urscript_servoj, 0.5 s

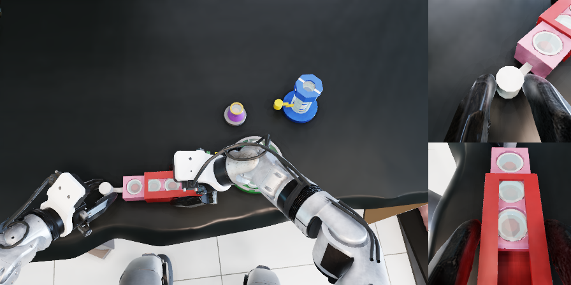R joints -56 -19 75 41 32 -3 46, 259 79 29, -12 78 -61, 99 15 -1, 49. L joints 10 58 -25 5 -39 -7 -22, 236 207 26, 65 -48 -59, -59 -80 0, 22. Camera 91 -8 723, 35 3 -94, 9 -100 0
servoj([-0.9785, -0.3240, 1.3092, 0.7145, 0.5615, -0.0472, 0.7964]) # right
rq_move(75) # right
servoj([0.1698, 1.0158, -0.4386, 0.0939, -0.6814, -0.1181, -0.3815]) # left
rq_move(175) # left

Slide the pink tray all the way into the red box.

servoj([-0.9755, -0.3217, 1.3127, 0.7157, 0.5626, -0.0354, 0.7951]) # right
rq_move(231) # right
servoj([0.1311, 0.9806, -0.4865, -0.0230, -0.6521, -0.0099, -0.2734]) # left
rq_move(255) # left
